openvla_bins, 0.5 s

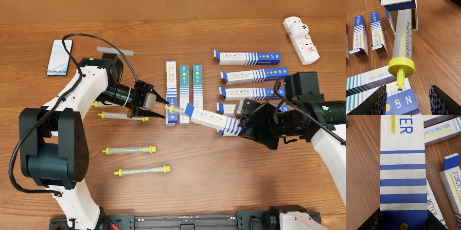R 197 39 663, -46 15 88, 31 -90 31, 32. L -31 -17 711, 90 30 33, -26 95 -17, 39. Camera 801, -1 -34 -94

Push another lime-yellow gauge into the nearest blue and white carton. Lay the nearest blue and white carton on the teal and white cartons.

128 128 128 128 128 128 76 129 128 128 129 130 127 99
